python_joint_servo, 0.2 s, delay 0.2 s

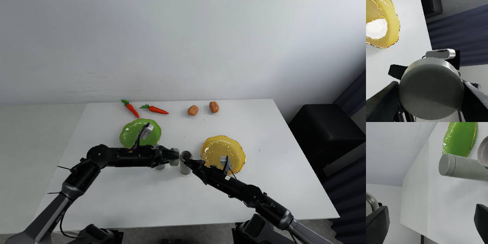R joints 42 47 -30 73 10 0, 196 -67 265, 59 76 -27, 3 -36 -93, 87. L joints -25 68 -67 -63 58 1, 197 7 347, 15 -91 -39, -25 -41 88, 60. Camera -69 -17 854, 64 -3 -77, -5 -100 0
right.servo_j([0.734, 0.822, -0.530, 1.276, 0.169, 0.002])
right.gripper.move(0.087)
left.servo_j([-0.441, 1.187, -1.170, -1.097, 1.008, 0.011])
left.gripper.move(0.060)

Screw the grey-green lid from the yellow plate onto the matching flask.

right.servo_j([0.962, 0.982, -0.403, 1.065, -0.277, -0.033])
right.gripper.move(0.088)
left.servo_j([-0.491, 1.269, -1.271, -0.881, 1.048, -0.459])
left.gripper.move(0.019)
